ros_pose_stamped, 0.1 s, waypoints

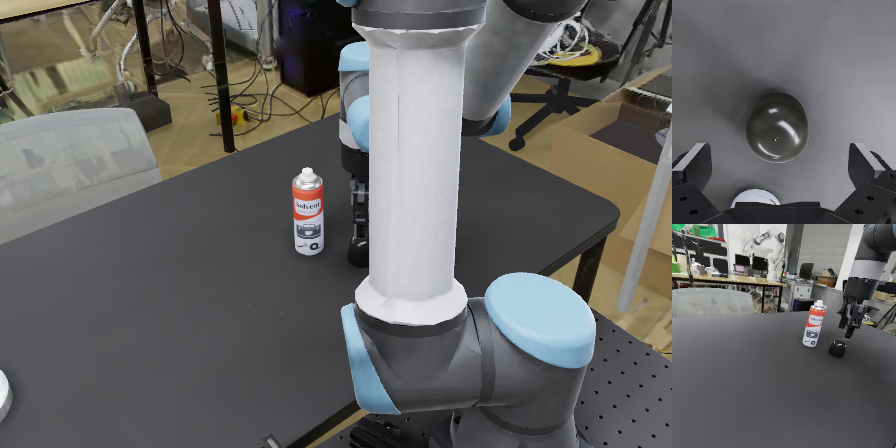R 446 -111 88, -1 0 -100, -76 65 0, 85. Camera -311 490 776, 66 -47 -59, -58 -81 0
pose: {position: {x: 0.4465, y: -0.1107, z: 0.0880}, orientation: {x: 0.418, y: -0.908, z: -0.001, w: 0.004}}
gripper: {position: 0.0849}

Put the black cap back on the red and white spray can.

pose: {position: {x: 0.4468, y: -0.1132, z: 0.0705}, orientation: {x: 0.423, y: -0.906, z: -0.004, w: 0.001}}
